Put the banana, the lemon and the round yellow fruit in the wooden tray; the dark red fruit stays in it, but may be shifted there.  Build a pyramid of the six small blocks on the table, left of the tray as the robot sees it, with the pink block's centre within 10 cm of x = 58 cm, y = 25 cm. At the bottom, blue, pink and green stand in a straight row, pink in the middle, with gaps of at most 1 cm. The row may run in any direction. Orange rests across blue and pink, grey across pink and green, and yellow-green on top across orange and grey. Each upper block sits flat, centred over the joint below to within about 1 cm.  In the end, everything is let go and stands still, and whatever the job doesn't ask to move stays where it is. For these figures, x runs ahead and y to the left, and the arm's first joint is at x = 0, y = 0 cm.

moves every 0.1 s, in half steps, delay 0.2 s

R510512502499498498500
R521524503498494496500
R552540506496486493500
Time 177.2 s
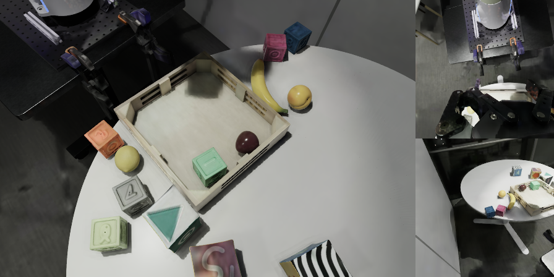C562 R457562375469594516577514563087e395461442

R580552512496480491500
R618562518496470487500
R647568523497462484500
R667568527497458481500
R678566526499456480500
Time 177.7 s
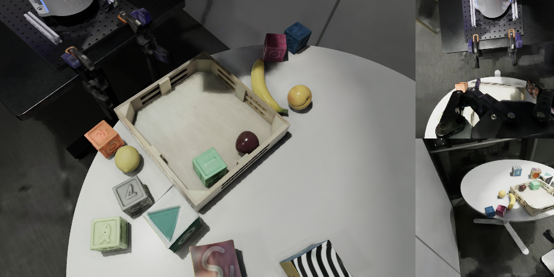C562 R468569376473596509570513570087e399461439

R683560523503456479500
R685558523505456478500
R684558521505456478500
R684560521505456478500
R682566522505456479500
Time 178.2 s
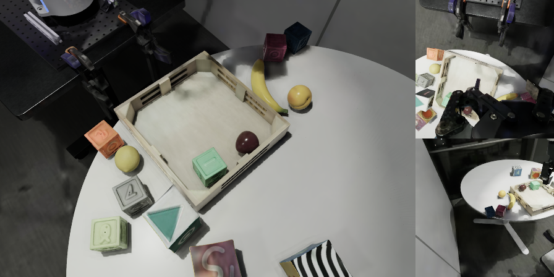C562 R501582382486599499547508588087e415461428

R681570520505456482500
R677582515505458487500
R673592511504458489500
R651598508503462492500
R631602504502468495500
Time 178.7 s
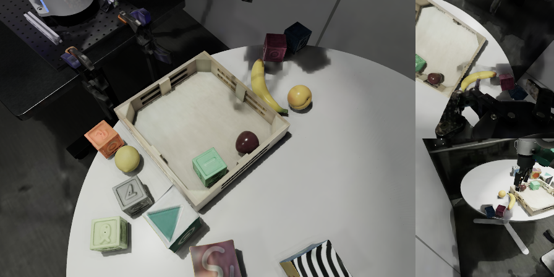C562 R532594387498600500522501597087e435468417

R596594500499478498500
R570580497499484498500
R546558493497490499500
R531538491496492497500
R522516489496494497500
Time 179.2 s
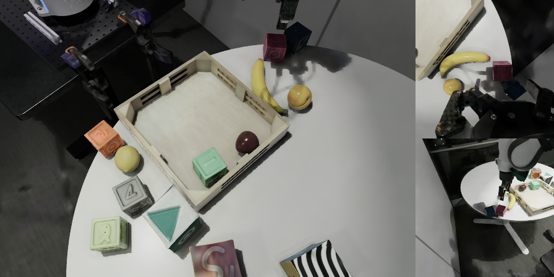C562 R547613389499600502509498600087e452479408

R515502490496496497500
R513494489496496497500
R511494490496496497500
R509494491496496497500
R509496491
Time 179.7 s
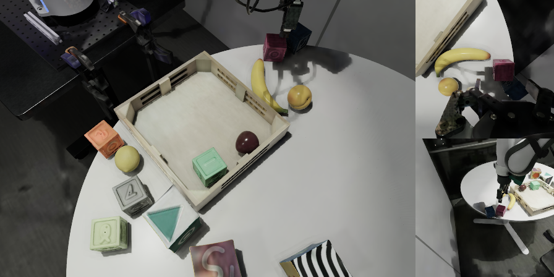C562 R549615389499600502508498600087e455482407

R509496491
R509496491
R509496491
R509496491
R507496492
R504498496
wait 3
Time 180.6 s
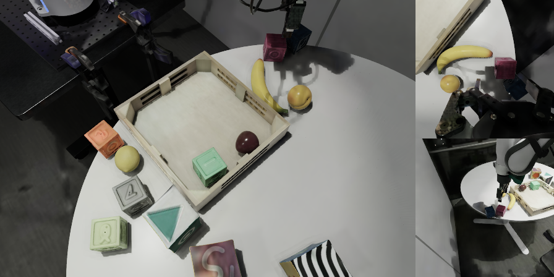C562 R550614388500600501507499600087e455482407

hold
R501508511
R501518520
R501534529
R498548532
R496560529
R494566523
R494568514498506501500
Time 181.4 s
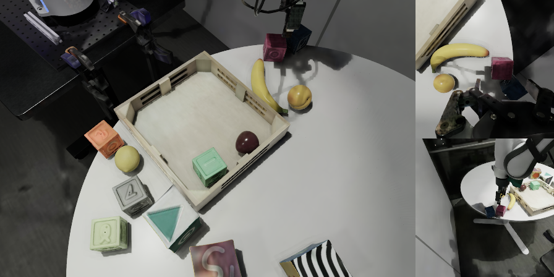C562 R551618391500600501504499600087e457483407

R493564508498506501500
R496546504498506501500
R498540501500506500500
R500532500500508500500
R502530499500508500500
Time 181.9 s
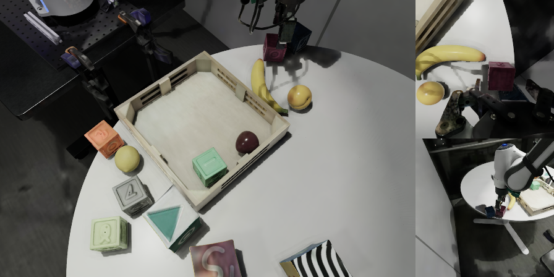C562 R550630394500600500503500600087e462489406

R503528501500508500500
R504526503500506500500
R504524503500506500500
R504524500500506500500
R504522500498506501500
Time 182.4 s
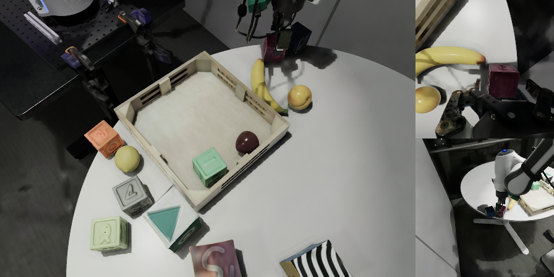C562 R549635393500600501504499600087e464491405

R504520500497506499500
R503514501499508498500
R502508504500508500500
R501504502500508500500
R501500502500506500500
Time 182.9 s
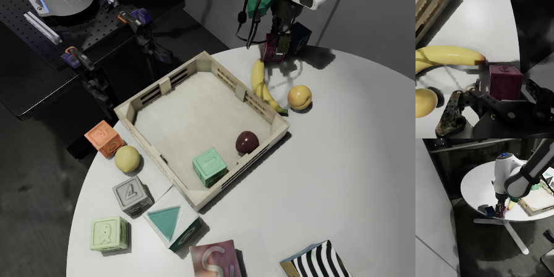C562 R550638393500600500504500600087e466493405

R501500502500506500500
R501500502500506500500
R501502502500506500500
R501502502500506500460
R499502503500506500460
R499502503500506500460
R499502503500506500460
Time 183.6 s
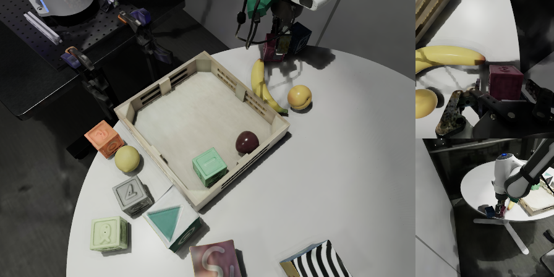C562 R550638393500600500504500600069e466493405

R499502503500504500460
R499502503500504500460
R499502503500504500460
R499502503500504500460
hold
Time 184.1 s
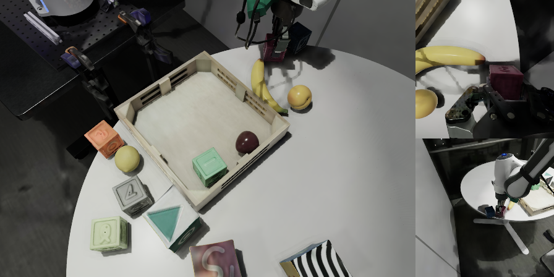C562 R550638393500600500505500600051e466493405

hold
hold
hold
R499490503
R499476503
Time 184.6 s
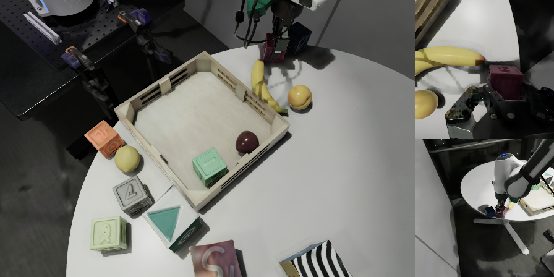C562 R550638393500600500506500600051e466493405

R499450503
R498422501
R499388489
R497364477
R511378437
